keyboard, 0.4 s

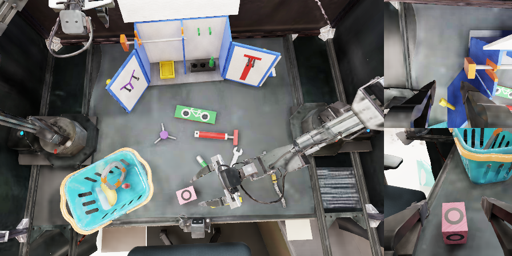R 13 666 -22, -89 29 -35, -36 4 93, 62. L -271 521 446, 1 100 0, 100 -1 9, 32. Camera 814, -1 97 25, 100 1 0

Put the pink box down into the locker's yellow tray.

R> d5 f12 s1 i1 j1
